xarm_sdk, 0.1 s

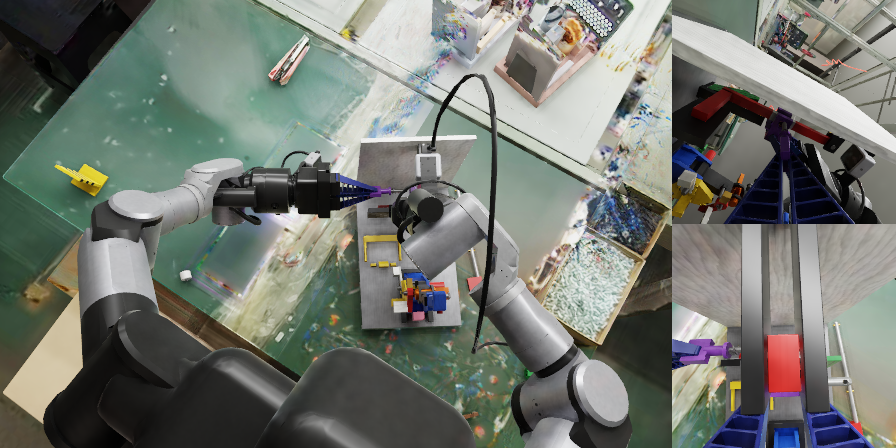R 471 60 162, 42 28 -87, 56 -83 1, 30. L 449 151 161, 55 -83 0, 43 28 86, 8. Camera 118 25 1130, 24 15 -96, 53 -85 0
right.set_servo_cartesian([470.8, 60.2, 162.2, 179.6, -30.1, 34.3])
right.set_gripper_position(246)
left.set_servo_cartesian([448.8, 150.7, 160.5, 90.3, 30.9, 33.9])
left.set_gripper_position(63)

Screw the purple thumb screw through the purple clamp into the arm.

right.set_servo_cartesian([474.8, 62.5, 162.0, 180.1, -30.1, 34.5])
right.set_gripper_position(0)
left.set_servo_cartesian([448.8, 150.7, 160.5, 90.4, 30.9, 34.0])
left.set_gripper_position(0)
